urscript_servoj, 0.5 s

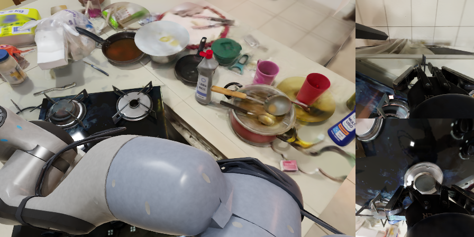R joints 51 56 18 -65 -19 126 8, 369 379 78, 6 11 -99, -89 46 0, 69. L joints 14 36 18 -106 -17 140 85, 552 652 37, 0 0 -100, 70 72 0, 30. Camera 148 2 748, 55 2 -84, 4 -100 0
servoj([0.8981, 0.9807, 0.3137, -1.1264, -0.3234, 2.2009, 0.1427]) # right
rq_move(56) # right
servoj([0.2381, 0.6304, 0.3063, -1.8511, -0.2925, 2.4394, 1.4890]) # left
rq_move(168) # left

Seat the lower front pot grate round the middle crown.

servoj([0.8977, 0.9780, 0.3169, -1.1185, -0.3220, 2.1967, 0.1373]) # right
rq_move(91) # right
servoj([0.2375, 0.6327, 0.3070, -1.8488, -0.2913, 2.4395, 1.4879]) # left
